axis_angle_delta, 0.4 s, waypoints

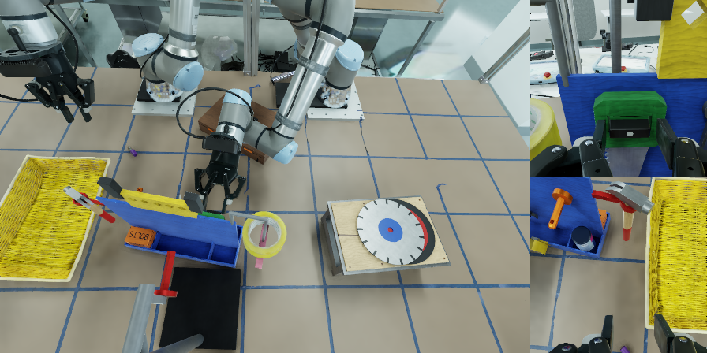R 420 -427 314, 34 3 -94, 9 -100 0, 39. L 622 -83 214, 94 -17 -31, -18 -98 0, 47. Camera 860 13 813, -48 5 -87, 1 100 5

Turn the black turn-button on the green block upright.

right position: 0.0 0.0 0.0; gripper: 3.9
left position: 0.8 -0.1 -0.2; rotation: 0.85 0.52 0.07 0.3; gripper: 4.8
